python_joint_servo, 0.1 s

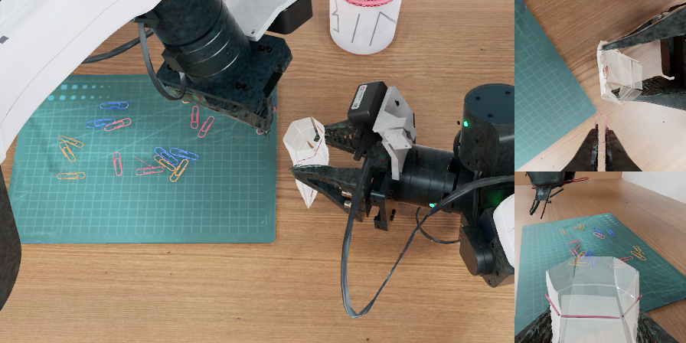R joints 13 123 40 63 -56 -15, 368 -16 70, 32 93 -19, 94 -33 -2, 48. L joints -24 115 101 -68 19 6, 364 37 146, -1 -35 -94, -48 -82 31, 7. Camera -22 7 715, 50 5 -87, 4 -100 -3
right.servo_j([0.232, 2.143, 0.702, 1.105, -0.977, -0.260])
right.gripper.move(0.048)
left.servo_j([-0.411, 2.000, 1.763, -1.190, 0.332, 0.097])
left.gripper.move(0.007)

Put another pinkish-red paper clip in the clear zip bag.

right.gripper.move(0.043)
left.servo_j([-0.432, 2.029, 1.802, -1.166, 0.380, -0.070])
left.gripper.move(0.003)
